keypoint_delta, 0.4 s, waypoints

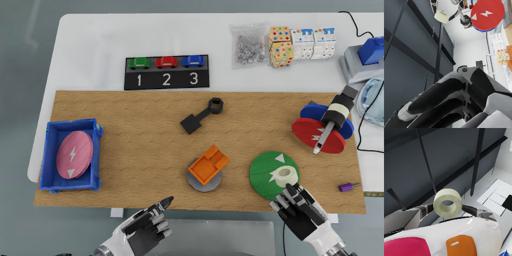R 160 625 120, -52 -63 58, -7 70 71, 43, tips -25 113 190, -27 174 197, -32 130 140, -50 131 138, -69 135 136. L -74 666 86, 73 -28 62, 5 93 36, 31, tips 25 121 190, 26 172 196, 33 132 139, 50 134 137, 68 137 135. Camera 875, -4 94 35, 100 4 0

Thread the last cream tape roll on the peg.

R471494487609540589607484523t500499500i500501500r500500500 L500500500501505502500495498t500501500i500499500
